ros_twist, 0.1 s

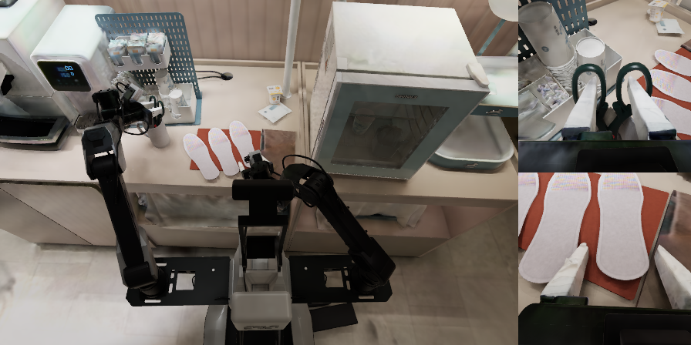R 439 27 16, 87 30 -40, 34 -94 3, 77. L 582 366 171, 70 -61 -37, -65 -76 3, 37. Camera -184 12 966, 51 -1 -86, -2 -100 1

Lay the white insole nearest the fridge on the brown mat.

right_twist: {linear: {x: 0.003, y: -0.002, z: -0.003}, angular: {x: 0.00, y: 0.00, z: 0.00}}
right_gripper: {position: 0.045}
left_twist: {linear: {x: 0.002, y: 0.003, z: -0.001}, angular: {x: -0.02, y: 0.04, z: -0.01}}
left_gripper: {position: 0.009}
